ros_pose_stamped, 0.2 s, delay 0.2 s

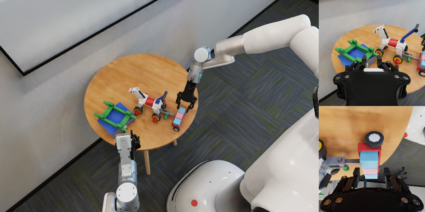R 436 -46 77, -25 53 -81, -91 -42 1, 40. L 448 247 180, 79 -52 -34, -55 -83 -1, 20. Camera 134 358 932, 38 -33 -86, -64 -77 0
right_pose: {position: {x: 0.4363, y: -0.0463, z: 0.0771}, orientation: {x: -0.800, y: 0.515, z: 0.262, w: 0.163}}
right_gripper: {position: 0.0398}
left_pose: {position: {x: 0.4475, y: 0.2471, z: 0.1797}, orientation: {x: 0.783, y: -0.237, z: 0.551, w: 0.163}}
left_gripper: {position: 0.0205}

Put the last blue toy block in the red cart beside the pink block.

right_pose: {position: {x: 0.4480, y: -0.1148, z: 0.1323}, orientation: {x: -0.670, y: 0.659, z: 0.237, w: 0.247}}
right_gripper: {position: 0.0413}
left_pose: {position: {x: 0.4475, y: 0.2470, z: 0.1796}, orientation: {x: 0.784, y: -0.237, z: 0.551, w: 0.162}}
left_gripper: {position: 0.0207}
